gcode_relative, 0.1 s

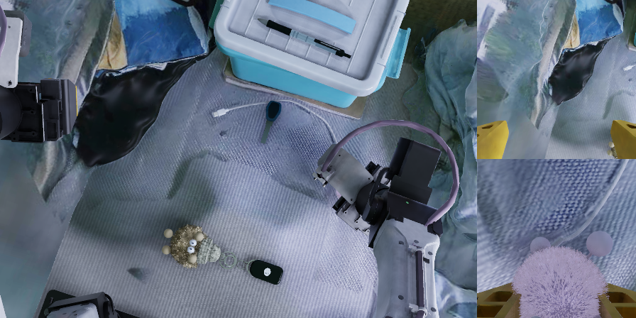R 327 -151 29, 30 21 -93, 90 -39 20, 36. L 255 285 318, 47 13 -87, 25 -97 0, 74. Camera 114 -18 954, 22 7 -97, 30 -96 0

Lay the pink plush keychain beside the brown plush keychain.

T1 G91 G1 X-6.3 Y20.6 Z1.4 A1.0 B1.9 C2.5 S29.7
T2 G91 G1 X0.0 Y0.0 Z0.0 A0.0 B0.0 C0.0 S74.0
